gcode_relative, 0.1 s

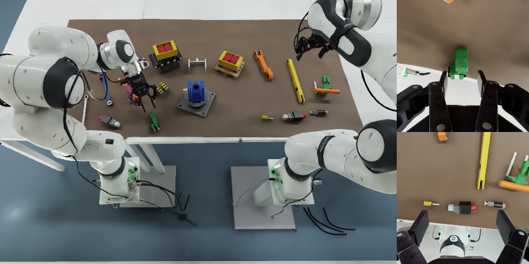R 369 -422 271, 0 1 -100, 12 -99 -1, 88. L 257 259 67, -58 -30 -76, 48 -88 -1, 45. Camera -294 6 982, 42 2 -91, 1 -100 -2

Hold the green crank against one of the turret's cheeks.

T1 G91 G1 X0.0 Y0.0 Z0.0 A0.0 B0.0 C0.0 S88.8
T2 G91 G1 X-1.9 Y-0.5 Z-1.6
